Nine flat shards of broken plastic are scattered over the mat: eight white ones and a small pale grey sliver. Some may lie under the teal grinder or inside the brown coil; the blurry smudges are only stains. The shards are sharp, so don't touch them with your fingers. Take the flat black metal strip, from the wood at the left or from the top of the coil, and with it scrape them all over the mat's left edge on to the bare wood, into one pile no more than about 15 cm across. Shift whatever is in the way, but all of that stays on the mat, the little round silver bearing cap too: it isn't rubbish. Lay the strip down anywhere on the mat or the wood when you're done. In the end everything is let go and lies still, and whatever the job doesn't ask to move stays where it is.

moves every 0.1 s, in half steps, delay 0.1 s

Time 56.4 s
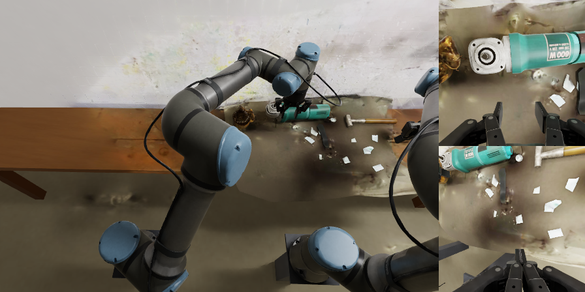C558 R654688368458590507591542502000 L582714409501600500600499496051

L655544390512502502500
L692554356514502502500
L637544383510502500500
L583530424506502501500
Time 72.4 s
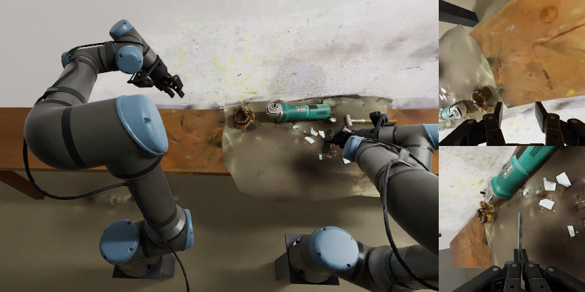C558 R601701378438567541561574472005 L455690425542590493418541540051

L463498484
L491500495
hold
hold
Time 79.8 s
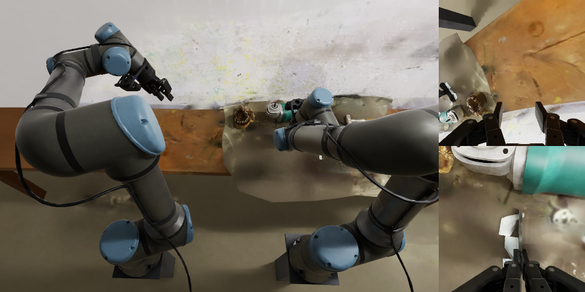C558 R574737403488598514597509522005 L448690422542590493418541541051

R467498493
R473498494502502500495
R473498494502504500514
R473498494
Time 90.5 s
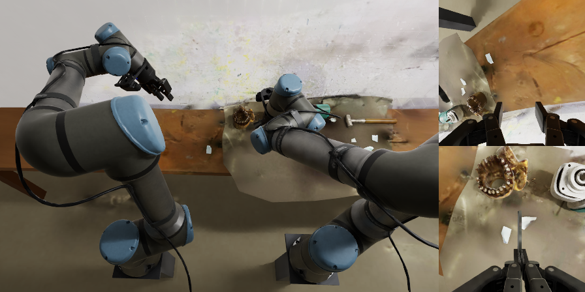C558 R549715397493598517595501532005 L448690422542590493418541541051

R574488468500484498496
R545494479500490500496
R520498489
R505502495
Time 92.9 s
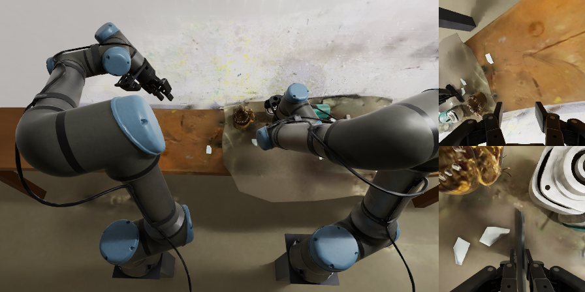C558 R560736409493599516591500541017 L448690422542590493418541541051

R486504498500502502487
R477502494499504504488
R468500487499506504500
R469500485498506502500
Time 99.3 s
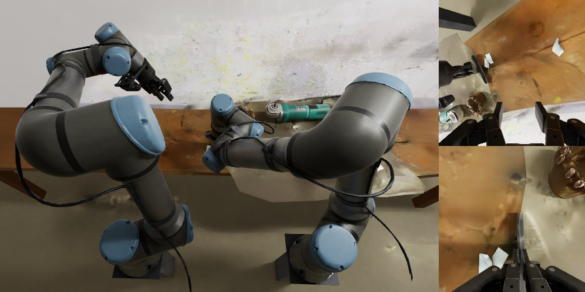C558 R502734397500598518600500496006 L448690422542590493418541541051

hold
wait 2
R504496499500500514500
R510492500500500528500
R516492499500500528500
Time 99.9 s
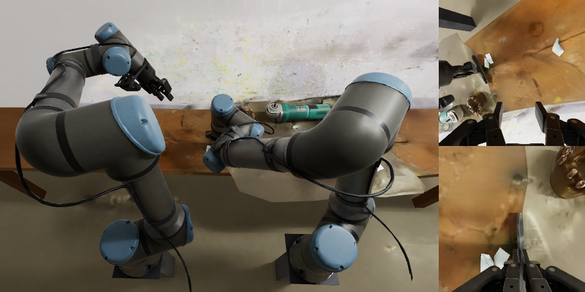C558 R502734397496598518600505496006 L448690422542590493418541541051

R514494500501500518500
R510498498500500510500
R512498498500500510500
R510498498500500510500
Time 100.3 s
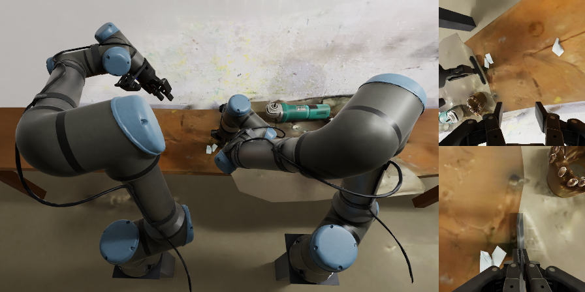C558 R504733397484597518599517496006 L448690422542590493418541541051

R510498498501500508500
R508498501501500508500
R508498499501500506500
R508498499499500506500
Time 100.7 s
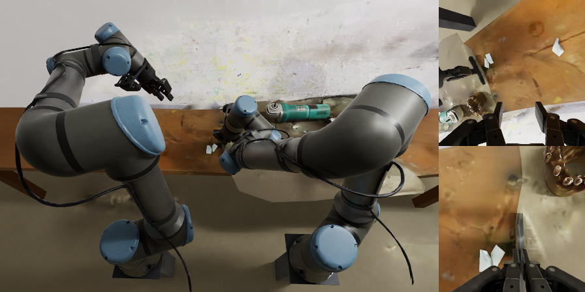C558 R505733397479596518597522497006 L448690422542590493418541541051

R506500499
R506500501501500506494
R506502499501500508514
R508504499501500508500
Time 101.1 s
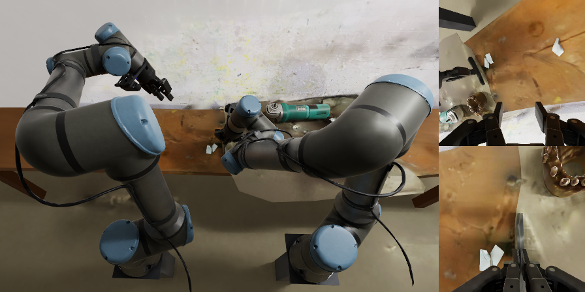C558 R506733397476595518597525497006 L448690422542590493418541541051

R508504499499500508500
R508504499499500508490
R508504499499500508486
R508504499499500508486
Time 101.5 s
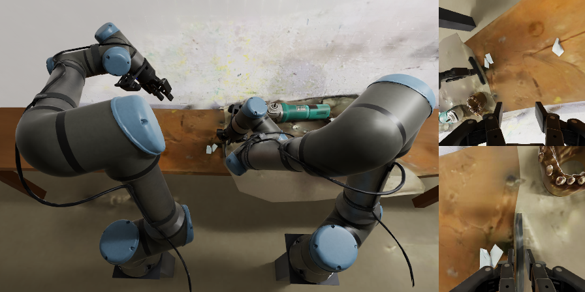C558 R506733397471594519595530497013 L448690422542590493418541541051

R500500500500500500500
R500500500500500500500
hold
hold
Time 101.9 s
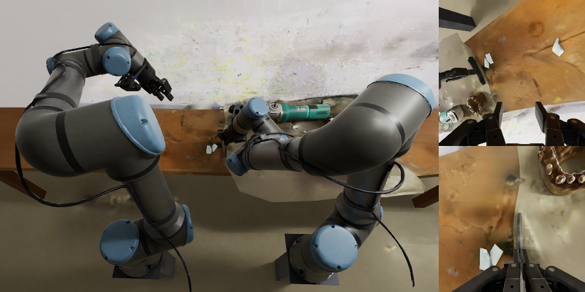C558 R506733397469593519595532497006 L448690422542590493418541541051

hold
hold
hold
hold
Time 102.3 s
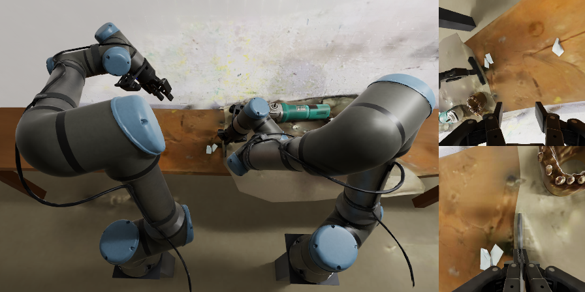C558 R506733397469593519595532497006 L448690422542590493418541541051

hold
hold
hold
R498502500500500490495
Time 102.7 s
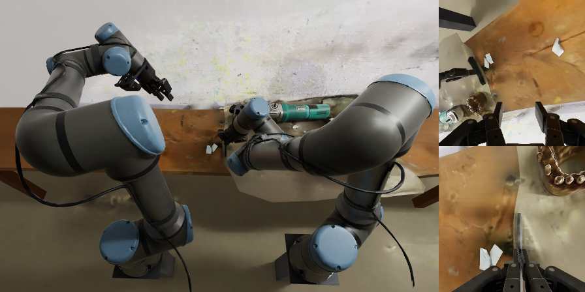C558 R507733397469593519595532497006 L448690422542590493418541541051

R498504500499500480514
R494502501499500480500
R496502501499500484500
R494502501500500486496
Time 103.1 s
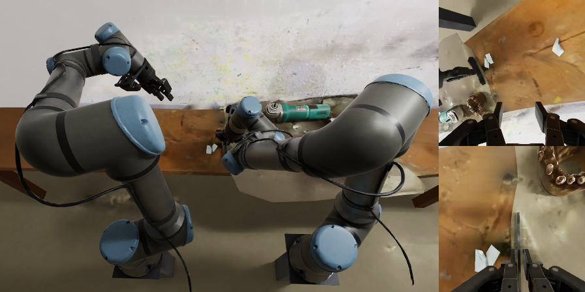C558 R507734397479596518597522497016 L448690422542590493418541541051

R494502501500500486489
R494502501500500486489
R496504501500500490500
R494504501500500490500
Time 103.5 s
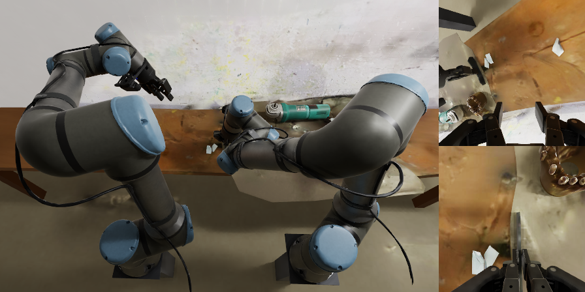C558 R506735397488598518599513497008 L448690422542590493418541541051

R496506501500500490500
R494506501500500486500
R496506501500500486500
R496504501500500490500
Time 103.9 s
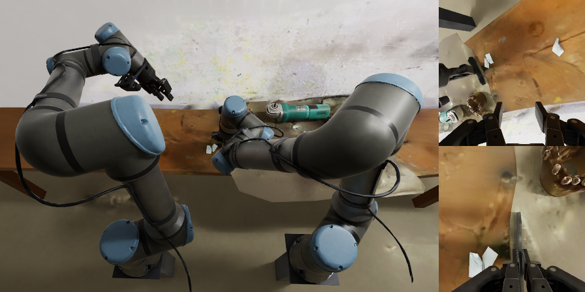C558 R506736397494598518600507497008 L448690422542590493418541541051

R498504500499500494500
R496504501499500494500
R496506501499500492500
R496504501
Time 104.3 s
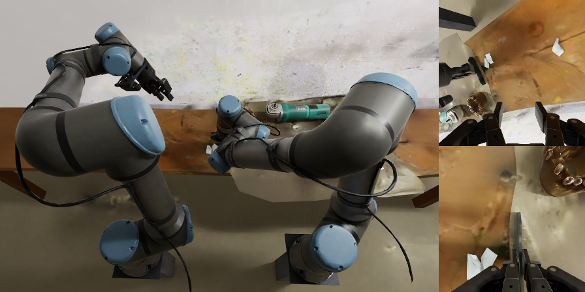C558 R506736397499599517600502496008 L448690422542590493418541541051

R498504500
hold
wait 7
R498498502500500500492
R498498502500500500492
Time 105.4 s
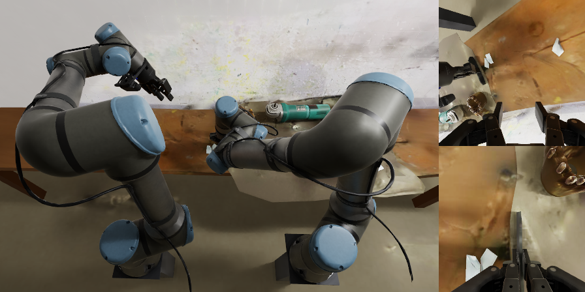C558 R506737397501599517600500497008 L448690422542590493418541541051

R500500500500500500492
R502502500500500500495
hold
hold
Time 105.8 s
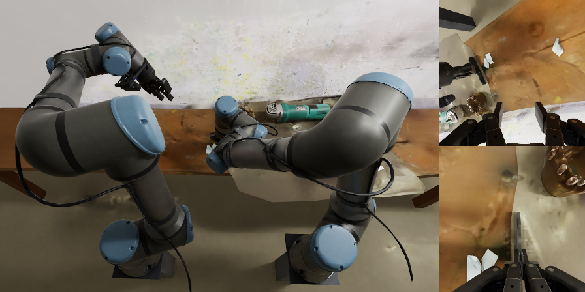C558 R506737397501598517600500497005 L448690422542590493418541541051

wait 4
R502494489
R505486481
R505480471
R504476473
R504476473
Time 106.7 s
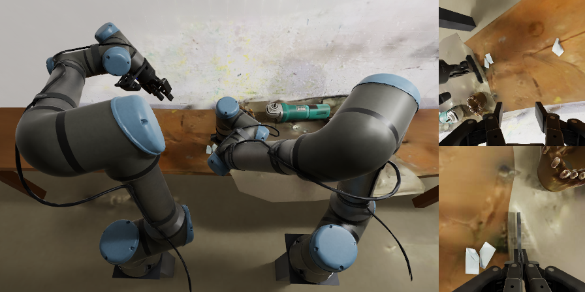C558 R507735394501599517600499497005 L448690422542590493418541541051

R504476475
R502476473
R502476473
R501484484
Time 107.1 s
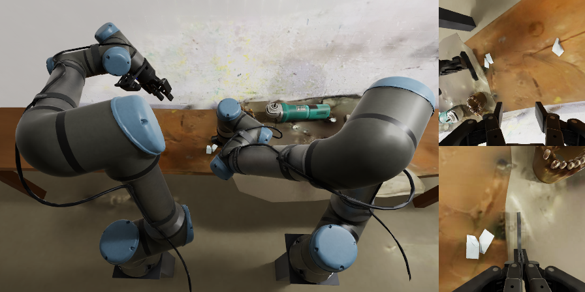C558 R508731388501599517600499497005 L448690422542590493418541541051

R499490494
R498496500
R498496500
R498496500
R498496500
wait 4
R505500503
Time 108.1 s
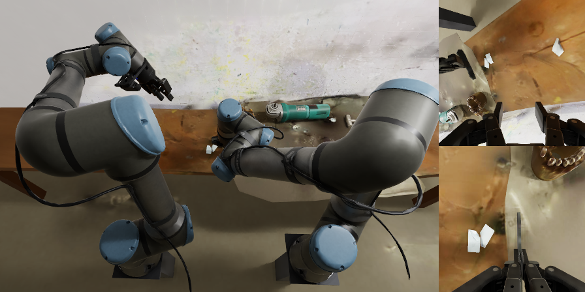C558 R508730388501599517600500497005 L448690422542590493418541541051

R522500513
R551500528498502500496
R586498543
R614498553496504501496
R641496557494504501496
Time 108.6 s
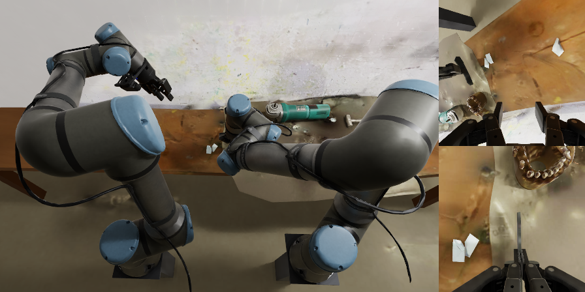C558 R521729394501599516600500496005 L448690422542590493418541541051

R665498557492504501496
R686496551494504501496
R705494542494504503496
R719492526495506505496
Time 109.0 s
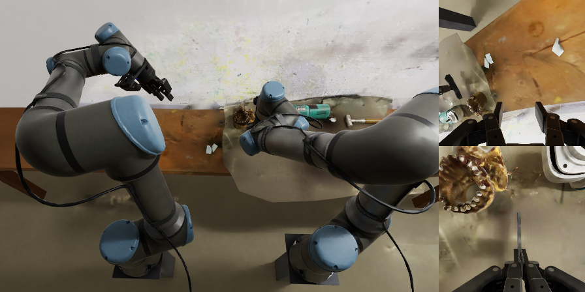C558 R548729403501599512600500493005 L448690422542590493418541541051

R732494508495506505496
R735492491499506506496
R738492470499506506496
R735492448501506508496
